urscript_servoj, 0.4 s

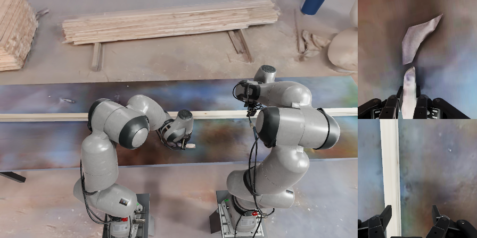R joints -17 4 4 -132 0 137 77, 503 -423 165, 0 0 -100, -100 2 0, 70. L joints -22 23 -18 -138 18 158 -137, 359 -30 14, 0 0 -100, 99 -16 -1, 24. Camera -175 22 1178, 53 -2 -85, -4 -100 0
servoj([-0.3046, 0.0729, 0.0774, -2.3120, -0.0048, 2.3845, 1.3505]) # right
rq_move(55) # right
servoj([-0.3765, 0.3960, -0.3211, -2.4013, 0.3097, 2.7567, -2.3842]) # left
rq_move(185) # left

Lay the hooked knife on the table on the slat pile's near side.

servoj([-0.3730, 0.3873, -0.3240, -2.4092, 0.3097, 2.7572, -2.3778]) # left
rq_move(88) # left
